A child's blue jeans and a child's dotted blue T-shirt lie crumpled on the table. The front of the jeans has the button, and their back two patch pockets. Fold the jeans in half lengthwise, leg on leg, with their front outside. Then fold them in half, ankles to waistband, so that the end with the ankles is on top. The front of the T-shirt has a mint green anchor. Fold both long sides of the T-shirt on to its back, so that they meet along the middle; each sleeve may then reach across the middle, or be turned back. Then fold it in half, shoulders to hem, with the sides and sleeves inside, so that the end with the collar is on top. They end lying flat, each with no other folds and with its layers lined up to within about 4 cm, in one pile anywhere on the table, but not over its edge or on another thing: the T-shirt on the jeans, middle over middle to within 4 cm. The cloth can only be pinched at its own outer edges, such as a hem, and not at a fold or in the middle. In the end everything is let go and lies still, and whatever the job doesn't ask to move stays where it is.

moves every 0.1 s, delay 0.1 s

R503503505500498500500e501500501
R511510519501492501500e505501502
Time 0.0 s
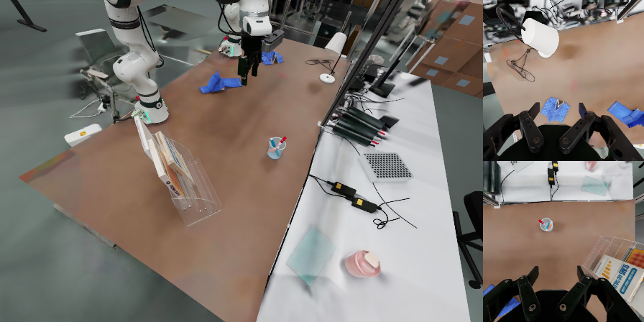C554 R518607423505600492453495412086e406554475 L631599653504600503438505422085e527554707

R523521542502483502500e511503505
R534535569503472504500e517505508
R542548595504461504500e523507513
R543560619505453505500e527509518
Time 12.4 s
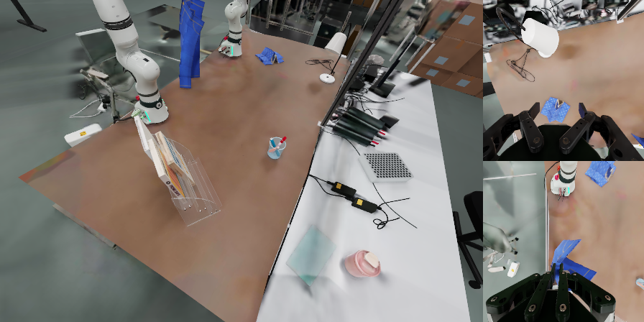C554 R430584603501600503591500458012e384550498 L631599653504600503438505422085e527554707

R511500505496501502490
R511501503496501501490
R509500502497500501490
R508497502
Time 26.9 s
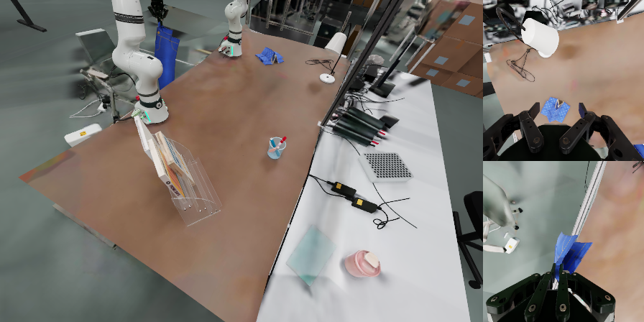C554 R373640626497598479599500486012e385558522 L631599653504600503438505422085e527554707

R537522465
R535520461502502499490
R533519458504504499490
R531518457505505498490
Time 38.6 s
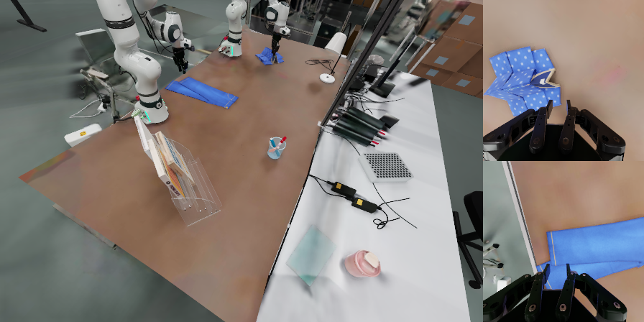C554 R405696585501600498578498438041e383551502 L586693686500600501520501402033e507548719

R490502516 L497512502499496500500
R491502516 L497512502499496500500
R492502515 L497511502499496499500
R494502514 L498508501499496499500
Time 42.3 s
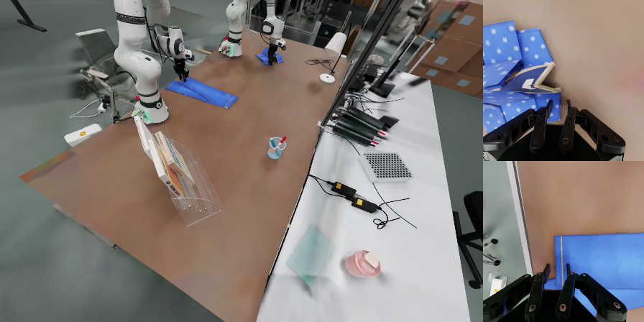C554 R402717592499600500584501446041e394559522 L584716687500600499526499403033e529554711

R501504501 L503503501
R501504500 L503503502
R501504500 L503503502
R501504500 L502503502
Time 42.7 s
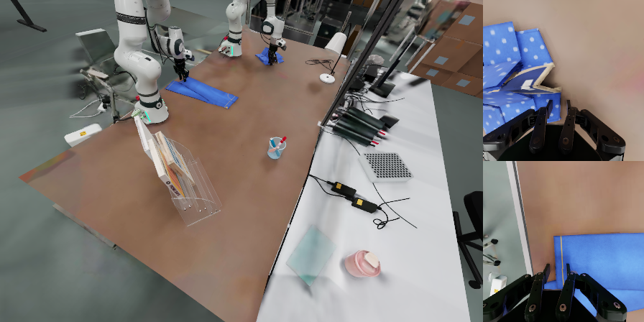C554 R402717592499600500584501446041e395560522 L584716687500600499526499403033e529554711

R500503500 L501503502
R499503499 L500502502
R499503499 L499502502
R499503498 L499502502
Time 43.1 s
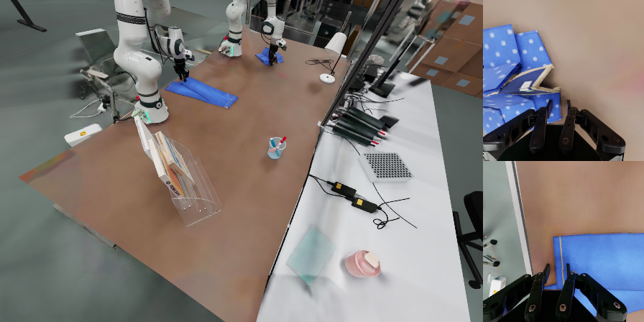C554 R402717593500600500584500446041e394560523 L585716687500600500525500403033e529554711

R500502498 L498502501
R500502498 L498502501
R500502498 L498502501
R500502498 L498502501
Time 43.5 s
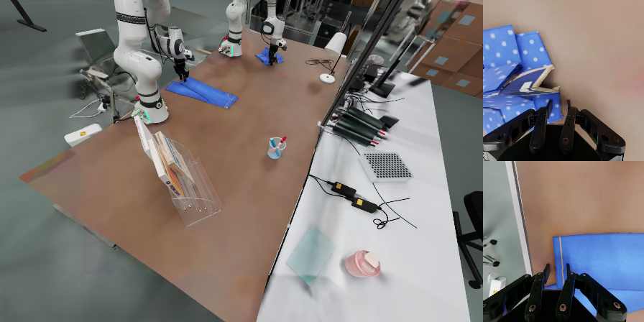C554 R402717593500600500584500446041e394560523 L585716687500600500525500403033e530555711

R499502498 L498502501
R499502498 L498502501
R500502499500500500460 L498501501500501501468
R500502499500500500460 L499501501500501501468
R500502499499500500463 L499501500500501501471
R499503497499500500472 L498500499500501500481
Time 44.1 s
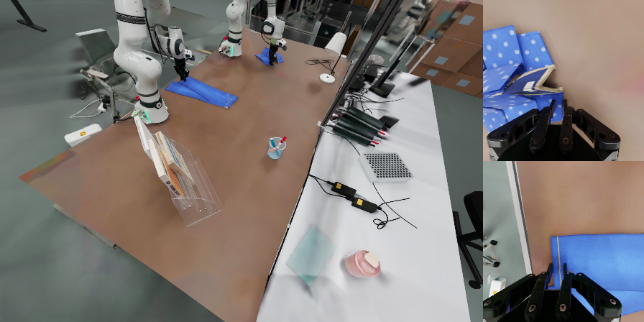C554 R403717593500600501584500446024e394560523 L586716688501600500525500403016e529554711

R498503495499500500482 L495501499500502501489
R498503495499500500489 L495500499500501501489
R498503495499500501489 L495500499500501501489
R498503495499500501489 L495500499
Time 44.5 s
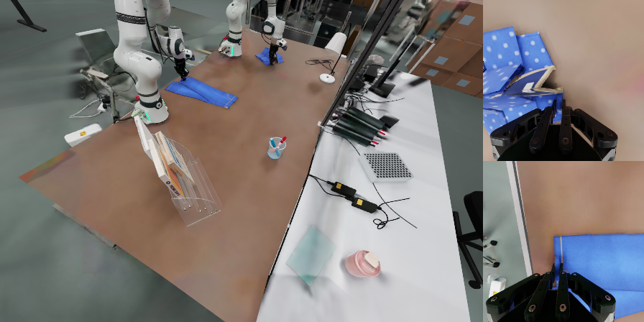C554 R403717594500600501584500446012e394560523 L586716688501600500525500403012e530555711

R498503495 L495500499
R498503495 L495500499
R498503495 L495500499
R498503495 L495500499
R498503495 L495500499
R498503495 L496500500
R498503495 L496500500
R498503495 L496500500
R496493493499499501490 L492493489
R494483491 L488485479
R489475487499495501490 L484483467500503501490
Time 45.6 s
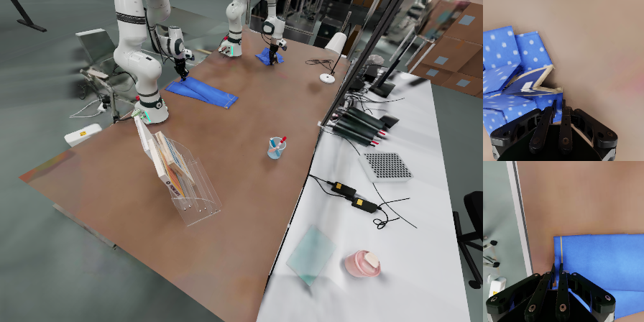C554 R403717594500600501584500446012e394560523 L585716687500600500524500403012e529554710

R486468483499493500490 L483481459500505500490
R483466477499490500490 L485481455500509499490
R481466473499489499490 L488481454499512498490
R480471470499489499490 L490483455499515498490
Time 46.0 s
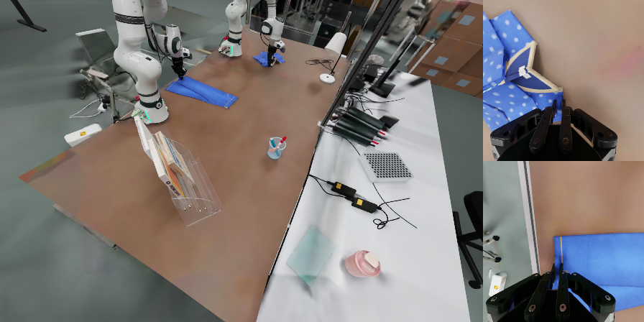C554 R398714591499600500587501450012e391558519 L579715676498600501516501401012e527554708

R479475468500489499490 L491485456500516498490
R479480468500489499490 L492487456500517499490
R478483468500489499490 L492489456500518499490
R478487470500488498490 L493491455500519499490
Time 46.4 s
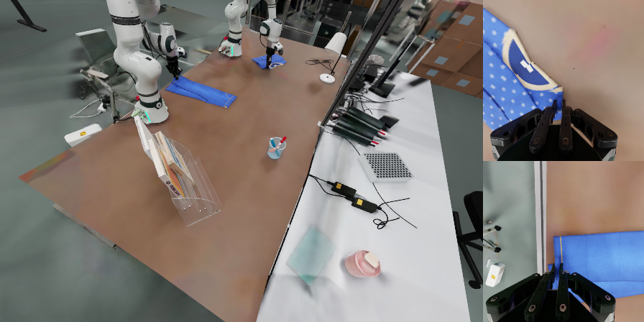C554 R389711583498600499592501460012e386554513 L574713661499600500498500400012e525554704

R478489472501488498490 L493493455500520499490
R479495475502489498490 L493495454500520499490
R483499478503489499490 L494495456500518499490
R489499484503492499490 L498495466500514499490
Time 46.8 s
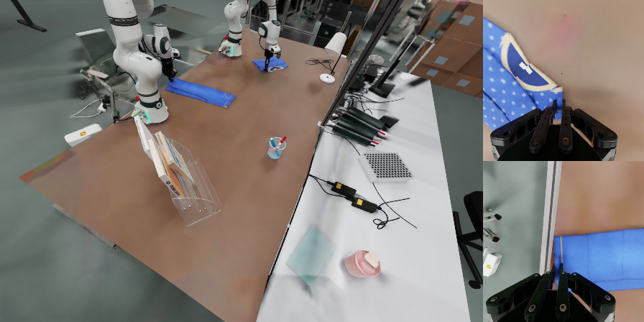C554 R383712577499600498595500469012e383553510 L570713650499600500481500402012e525555701

R494500488502494499490 L500495472500512499490
R496501492502497499490 L502494476500511499490
R498500496502497499490 L503494482500508499490
R499500497502498499490 L503493484500506499490
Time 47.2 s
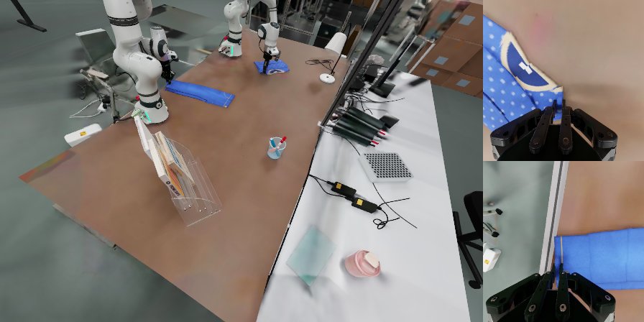C554 R380714573499600498596501473012e382553510 L568713643499600500470500405012e526556698

R499500498 L504493486500505499490
R500498499 L504492490500504499490
R501497500 L505492492500503499490
R501495500501500499539 L505492494
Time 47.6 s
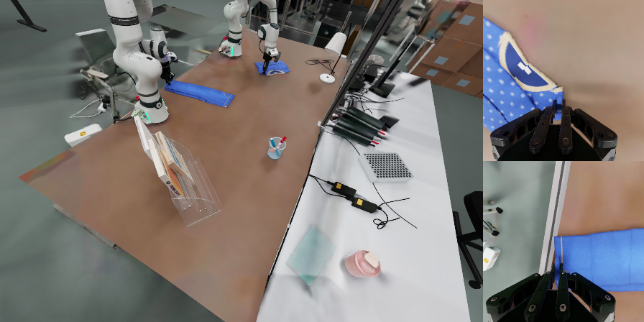C554 R379716572499600499597501474012e383554511 L567713640499600500466500406012e527557697

R502494500501500499539 L506492495
R502494500501500499538 L506492495
R502493500501500499528 L506492495
R502489500501500499519 L505492496
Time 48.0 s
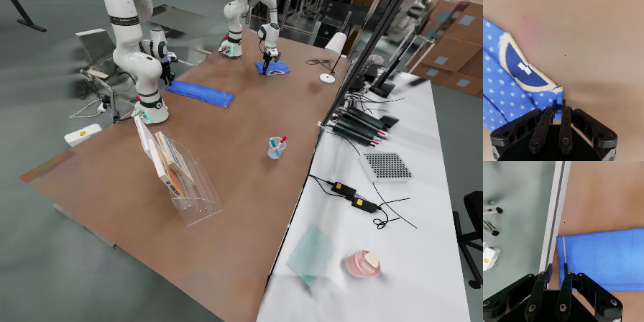C554 R379716572499600499597501474036e383554511 L568713639499600500465500406012e527557697

R502486500501500499510 L503494498
R502483500 L502495500
R503482499 L501496502
R503481497 L501497503
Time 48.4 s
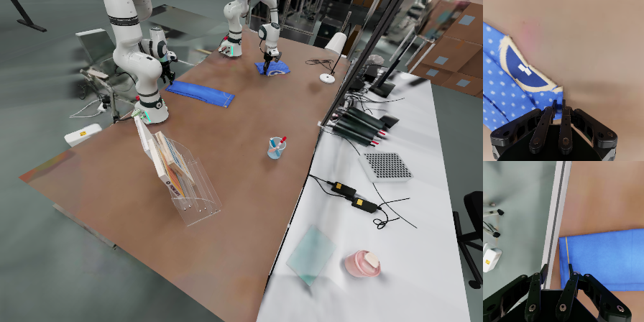C554 R379714573498600500596501473051e382553510 L569712638499600500465500407012e527557697

R503481495 L500497503
R503484494 L500498503
R502487494 L500499503
R502490494 L499500503
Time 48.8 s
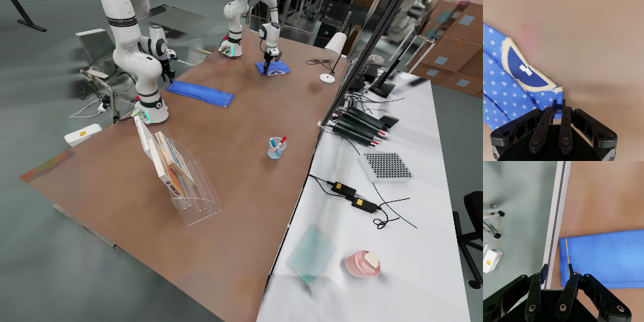C554 R379712574499600500596501472051e380552507 L569711638500600500465500407012e526556697

R502491494 L499501503
R501492494 L499501502
R501492495
R501492496
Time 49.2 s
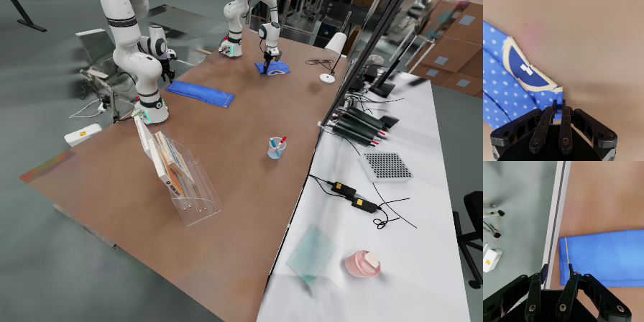C554 R379711573499600500596501473051e380552506 L569711639500600500465500406012e526556697

R501494497
R501496498
hold
hold
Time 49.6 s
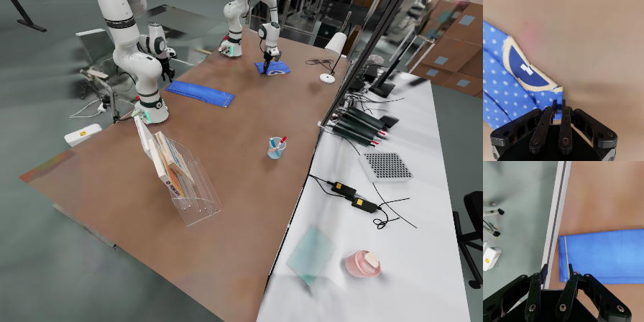C554 R379709572500600500597500474051e378551503 L569711639500600500465500406012e526556697

R500502501
R499502501
R499502501
R499502501
R499502501
R499502501
R499502501
R499502501
R503507504500499500500
R506511506500498500500
R509514508
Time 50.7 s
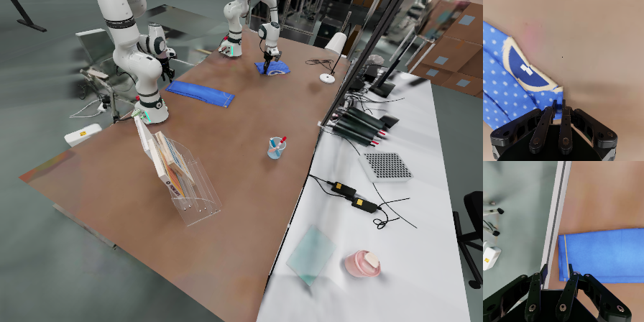C554 R379710572500600499597500475051e378551503 L569711639500600500465500406012e526556697

R511514510501498500500
R509514510
R507513509
R504513509
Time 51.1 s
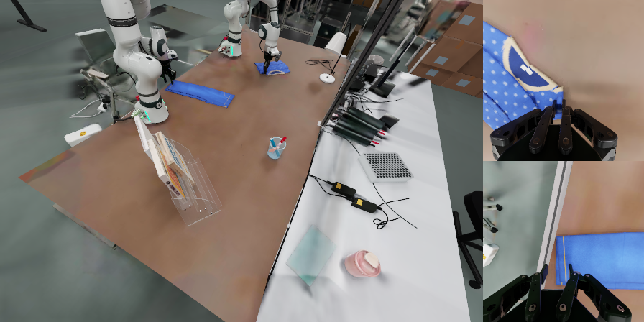C554 R381713572500600498598500478051e381552508 L569711639500600500465500406012e526556697

R504511508
R503510508
R503509507
R502507507
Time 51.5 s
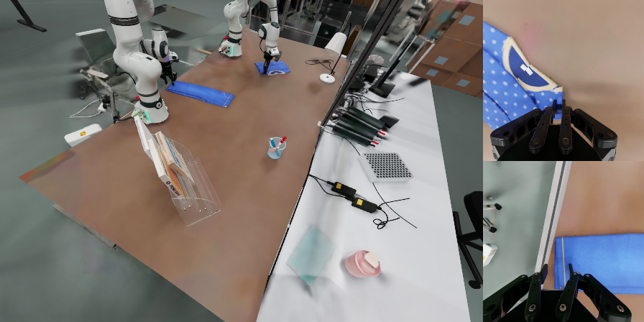C554 R382716572500600498598500479051e384554511 L569711639500600500465500406012e526556697

R501505507
R501503507
R501502507
R501502507
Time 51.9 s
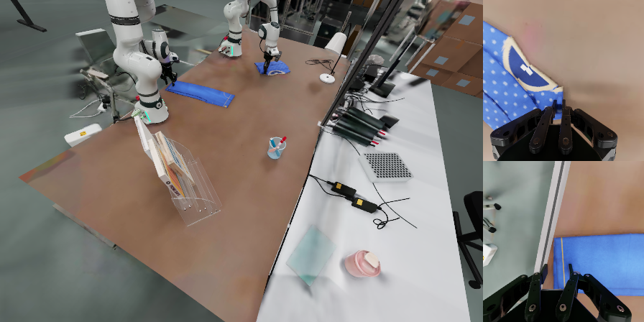C554 R382717572500600498598500478051e385554513 L569711639500600500465500406012e526556697

R501502507
R500502506
R499502504
R499502503
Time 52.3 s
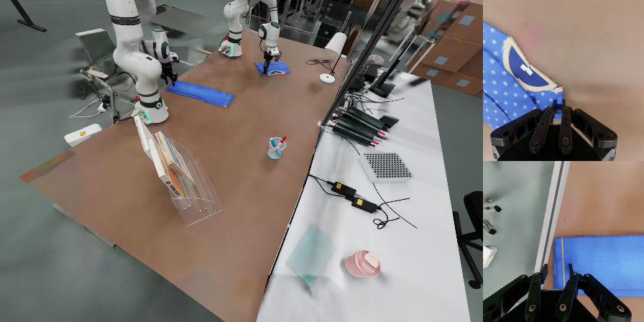C554 R382717573500600499597500477051e385554513 L569711639500600500465500406012e526556697

R499502502
R499502502
R499502501
R499502501
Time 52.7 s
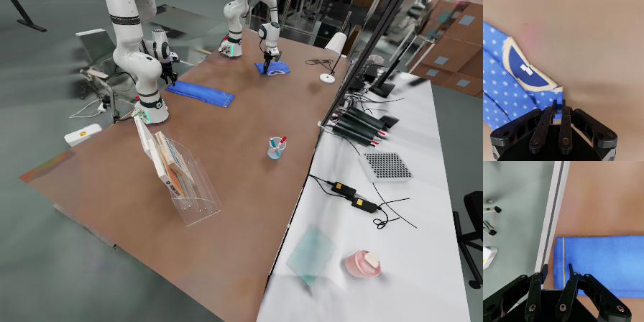C554 R382717574500600500597500477051e385554513 L569711639500600500465500406012e526556697

hold
hold
hold
hold
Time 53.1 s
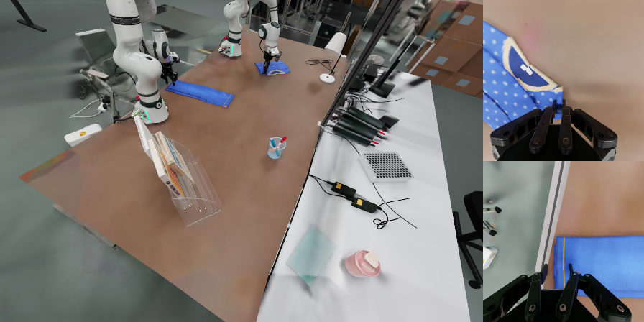C554 R382717574500600500597500477051e385555514 L569711639500600500465500406012e526556697

hold
hold
R499502500500499500460
R499501500500499500460
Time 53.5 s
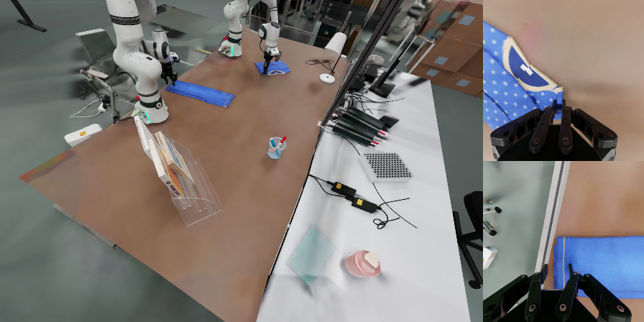C554 R383717574500600500597500477048e385555514 L569711639500600500465500406012e526556697

R499502500500499501460
R495503499500499501462
R496504498499500501470
R502505496499501501481
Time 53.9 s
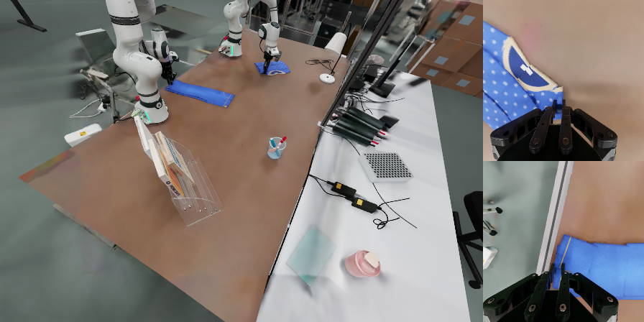C554 R382716575501600501598499478017e385554513 L569711639500600500465500406012e526556697

R504504496499501501487
R504504496499501501487
R504504496499501501487
R504504496
R504504496
R504504496
R504504496
R504504496
R503504496
R505489495 L501500490
R506474494 L503499481
R507459493 L504499472500501500490
